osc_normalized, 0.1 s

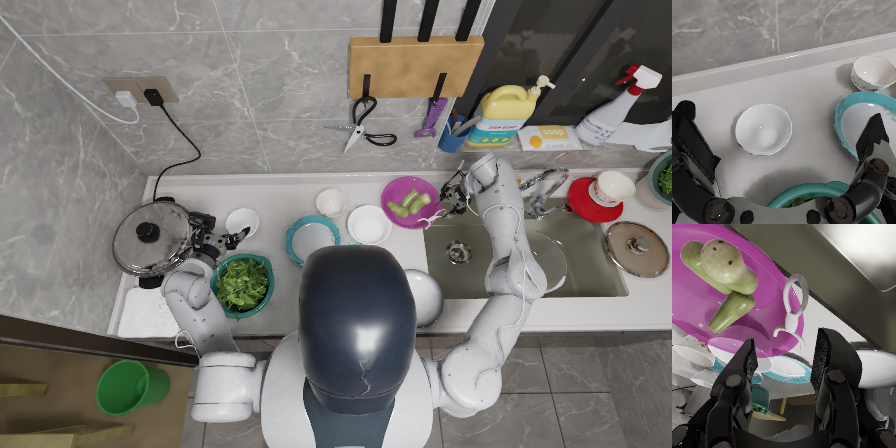R 546 -354 351, 5 29 -95, -79 -57 -22, 48. L 456 341 460, 92 -27 -28, -28 -96 2, 121. Camera -2 10 1401, 43 1 -90, -1 -100 -1

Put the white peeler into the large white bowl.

[0.001, -0.007, -0.011, 0.023, 0.025, -0.026, 0.22, 0.000, 0.000, 0.000, 0.000, 0.000, 0.000, -1.00]
